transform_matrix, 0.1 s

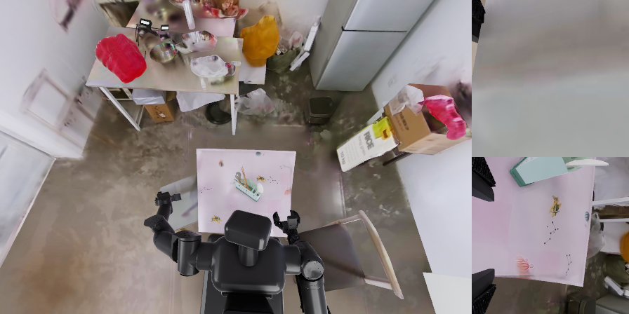R 264 -242 605, 81 9 -59, 14 -99 4, 82. L 328 653 379, 10 42 -90, -92 -31 -25, 82. Camera 30 36 1889, 43 3 -90, 4 -100 -1
right matrix: 0.575 0.140 0.806 0.264 0.117 -0.989 0.088 -0.242 0.810 0.043 -0.585 0.605; gripper: 0.082
left matrix: 0.386 -0.917 0.104 0.328 -0.853 -0.311 0.420 0.653 -0.352 -0.251 -0.902 0.379; gripper: 0.082

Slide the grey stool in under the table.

left matrix: 0.343 -0.930 0.131 0.363 -0.886 -0.275 0.373 0.610 -0.311 -0.244 -0.919 0.371
